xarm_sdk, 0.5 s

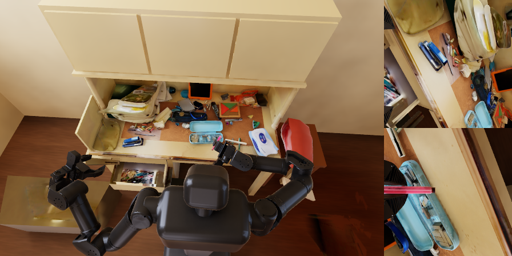R 476 -82 89, 66 17 -73, 19 90 39, 11. L 265 541 210, 70 -40 -59, -51 -86 -2, 94. Camera -194 37 1278, 54 3 -84, 6 -100 1
right.set_servo_cartesian([476.0, -82.5, 89.3, 152.0, 34.5, 151.2])
right.set_gripper_position(95)
left.set_servo_cartesian([265.0, 540.8, 209.6, -177.9, -53.5, -32.4])
left.set_gripper_position(850)

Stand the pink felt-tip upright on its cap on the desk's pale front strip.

right.set_servo_cartesian([464.5, -20.6, 86.6, 122.5, 11.8, 116.6])
right.set_gripper_position(2)
